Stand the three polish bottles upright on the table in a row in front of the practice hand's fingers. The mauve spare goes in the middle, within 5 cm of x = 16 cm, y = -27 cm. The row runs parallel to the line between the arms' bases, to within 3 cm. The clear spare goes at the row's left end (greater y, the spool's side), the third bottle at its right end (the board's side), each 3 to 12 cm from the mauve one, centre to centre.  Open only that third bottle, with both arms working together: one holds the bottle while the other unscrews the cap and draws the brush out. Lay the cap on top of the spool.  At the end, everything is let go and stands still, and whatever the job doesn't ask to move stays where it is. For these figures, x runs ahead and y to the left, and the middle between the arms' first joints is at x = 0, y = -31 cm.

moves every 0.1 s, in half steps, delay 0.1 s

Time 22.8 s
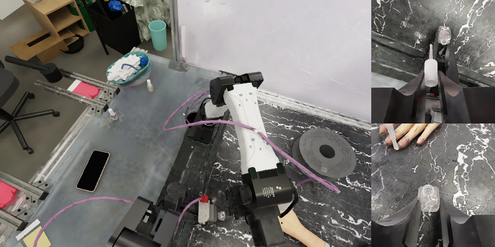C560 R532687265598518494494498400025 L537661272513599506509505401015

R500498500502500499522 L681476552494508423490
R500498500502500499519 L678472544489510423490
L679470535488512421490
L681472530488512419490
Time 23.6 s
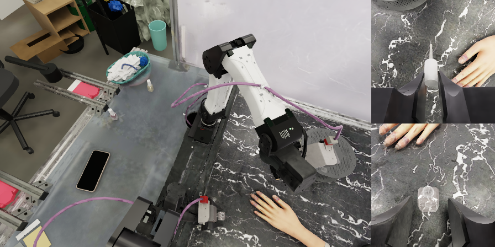C560 R532687265598518493494498400046 L582656299571570507505505400015

R455488477486504503500 L671446521480510416490
R443482479485502506500 L660448524481510417490
R440482478483500507500 L655448534481508417490
R438478490483494511500 L650450544480506416490
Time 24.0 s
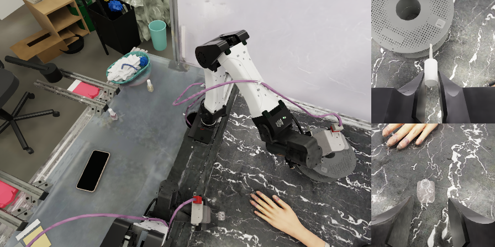C560 R526682264598518494494499400046 L600656307586550505503504400015

R436474506482486514500 L647450552479506414490
R414468538480464525500 L628484549480504426490
R393462566478444537500 L610522545482504438490
R376458594478428543500 L582560534487504456490
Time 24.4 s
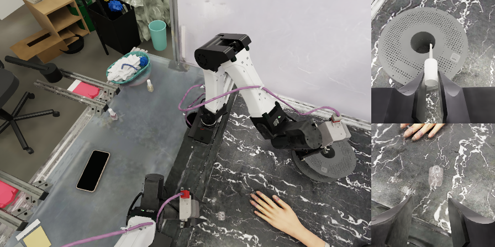C560 R515676269597524505506498400046 L613657315594532506506502400015

R367458610479422545500 L554586524491504471490
R363470611473418541500 L531572507492506480490
R359478613469416536500 L519540488492510484490
R358482615467416530500 L517496478489512483490
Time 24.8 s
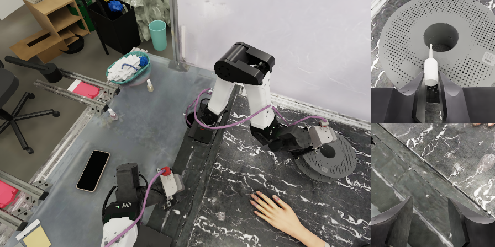C560 R497666287583540538541502409046 L618673322595528511510506401015

R357480623469416525500 L511498483491512488490
R354490626469418521500 L509498484492510490490
R353498624470418516500 L509498484492510490490
R354504626473422513500 L509498484492510490490
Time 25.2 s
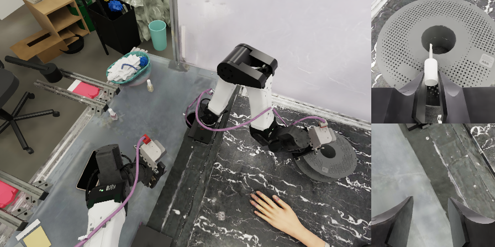C560 R478661306559553561571501430046 L619673322596526510509505401015

R354506628476424509500 L509498484492510490490
R356510631481426507500 L509496484492510490490
R354514632485426506500 L508496486493508494490
R356520631489430504500 L505496490494506496490
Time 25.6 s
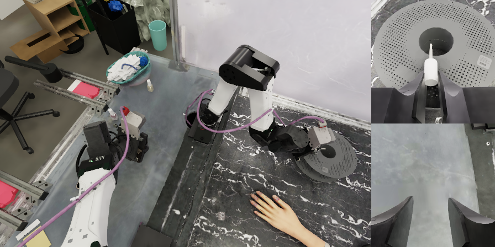C560 R459662324536562570590498456046 L620673321597524508507503400015

R356520636493430505500 L503496490497504497490
R356524636493432505500 L502496493
R357524633495434504500 L502496495
R369522620495440504500 L501496497
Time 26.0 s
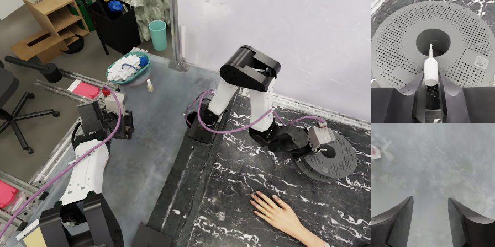C560 R441666345515565574598497482046 L620673320597523506505502400015

R380524600494446502500
R411520569494460502500
R433514548497472503500
R456512519496480501500
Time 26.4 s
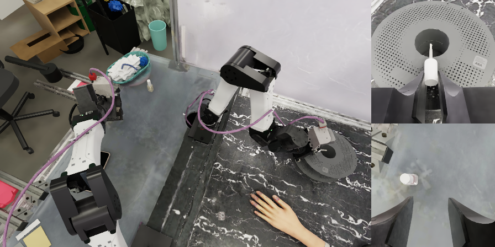C560 R428669362500565576600499501046 L620673320597523505505501400015

R467506509496484501500
R471506503496486501500
R471506503497488503500
R472508505497488503500
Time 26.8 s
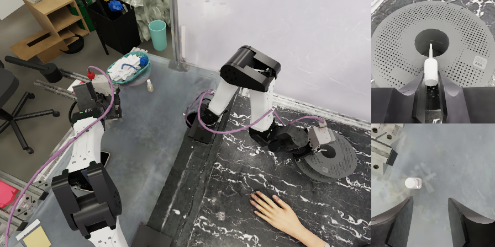C560 R426669363498565576600498504046 L620673320597523505505501400015

R471508503497488503500
R475508501497490503500
R482508498498494501500
R491504499
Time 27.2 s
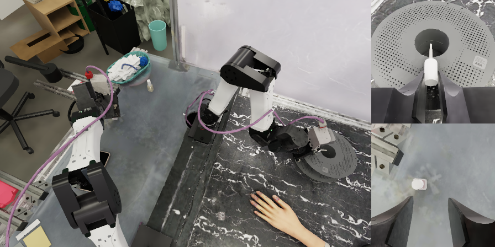C560 R424670363494566575600500508046 L620673320597523505505501400015

hold
R503498503
R505498502
R505498502
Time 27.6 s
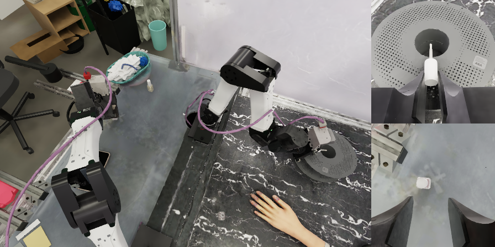C560 R422670363493566575600500509046 L620673320597523505505501400015

R505498502
R503498501
R505498502
R505498502
R505498502
R504498500
R503498501
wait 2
R503498501
hold
R495500504 L499498498497500499518
R487502505 L500498500497500499518
R481514516 L500498500499500498516
R470524529
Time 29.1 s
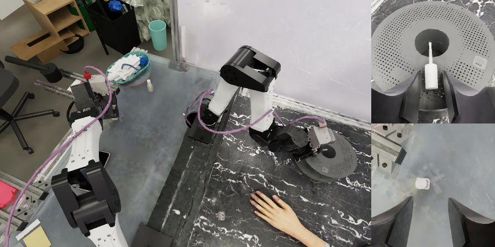C560 R423670364494566575600499509046 L620673320597523505505501400030

R471542531
R474556527
R484554515 L487510505504498509500
R487542511 L473520513508498520500
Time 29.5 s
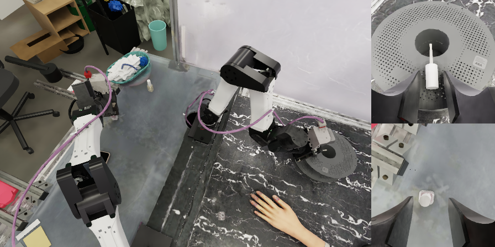C560 R420675369494565576600499509046 L620673320597523505505501400031

R490520506 L445512519513496534500
R490502506 L423502528517494543500
R490494508503498503494 L402480534514494548500
R490492508503498503494 L396462541513492549500
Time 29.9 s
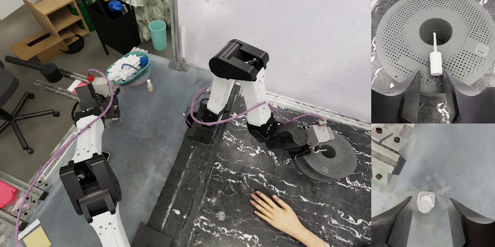C560 R420680369495567574600498509045 L614671321594532505504504400031

R491496506501498504492 L399466578505486552500
R493502503 L404478611502482555500
R493506498499498503494 L402504639499478558506
R495508498 L404516656500474560506
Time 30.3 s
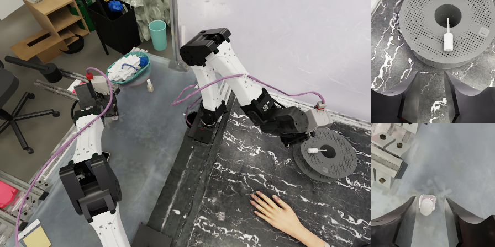C560 R420678370494565575600499509037 L603661327589545506506502400031

R495504498499498503473 L401514648494474556507
R495502498499500503475 L400508640491476553500
R497502497500500500483 L398502634488474547505
R499504498500500500494 L398498630487472544500
